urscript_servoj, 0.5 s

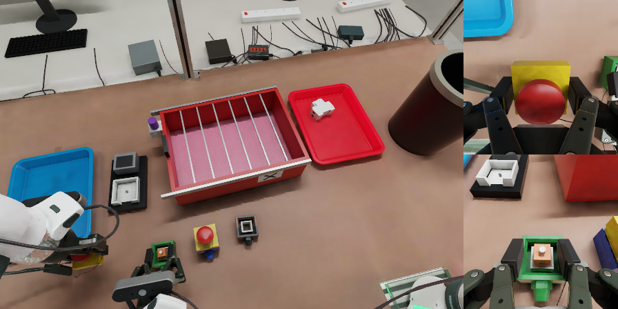R joints -66 -65 136 -84 -24 135 111, 284 168 51, 82 -2 -57, -3 -100 0, 45. L joints -56 -17 26 -161 12 146 -40, 307 328 122, 0 1 -100, -3 -100 -1, 63. Camera 143 -7 790, 47 -10 -88, -22 -98 -1
servoj([-1.1497, -1.1338, 2.3822, -1.4733, -0.4151, 2.3570, 1.9318]) # right
rq_move(117) # right
servoj([-0.9751, -0.2930, 0.4583, -2.8178, 0.2063, 2.5431, -0.6964]) # left
rq_move(61) # left

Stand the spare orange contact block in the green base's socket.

servoj([-1.1417, -1.1216, 2.3763, -1.4909, -0.4187, 2.3659, 1.9294]) # right
rq_move(185) # left
